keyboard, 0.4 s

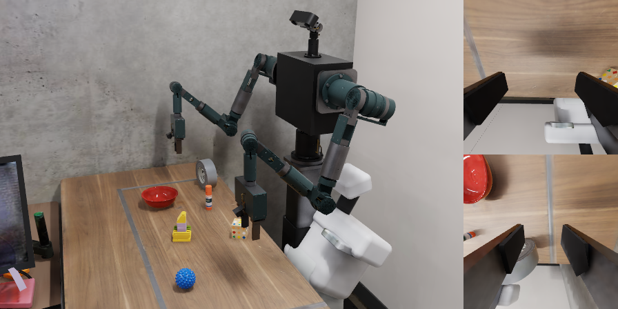R -247 747 2109, -1 100 -9, -25 9 96, 43. L 59 748 1358, 1 100 0, -35 1 94, 80. Camera 914, 0 34 94, 100 0 0

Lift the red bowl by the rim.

R> a33 f24 s98 k12 e13 l2 x2
